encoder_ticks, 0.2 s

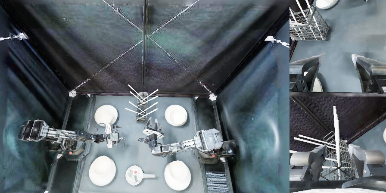R joints 9 16 16 -75 88 -17, 149 -69 203, 97 4 -24, -12 -77 -62, 40. L joints 2 -23 62 78 20 -67, 77 148 114, 36 -67 -65, -92 -15 -36, 62. Camera -206 5 1248, 45 -1 -89, 2 -100 2
2148,2231,2225,1200,3053,1852,40,2070,1787,2754,2931,2279,1285,62

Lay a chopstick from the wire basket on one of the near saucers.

2115,2257,2243,1117,3084,1845,40,2070,1787,2754,2931,2279,1285,62
